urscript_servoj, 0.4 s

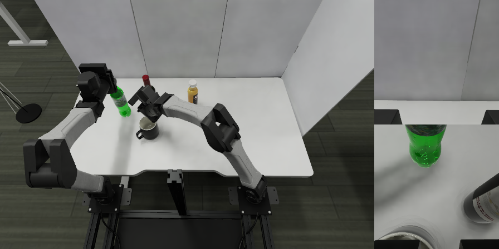R joints 53 131 110 -31 2 -7, 350 133 79, 40 47 -78, 83 -55 10, 6. L joints 0 81 53 15 0 0, 451 299 233, 98 -1 -21, -1 -100 0, 25. Camera -182 -47 876, 53 1 -85, 0 -100 -2
servoj([0.9164, 2.2792, 1.9205, -0.5440, 0.0285, -0.1147]) # right
rq_move(235) # right
servoj([-0.0078, 1.4081, 0.9264, 0.2702, 0.0030, 0.0015]) # left
rq_move(170) # left

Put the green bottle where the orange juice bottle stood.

servoj([0.9176, 2.2747, 1.9027, -0.5459, 0.0306, -0.1058]) # right
rq_move(99) # right
servoj([-0.0097, 1.4101, 0.9227, 0.2534, 0.0026, -0.0040]) # left
rq_move(36) # left
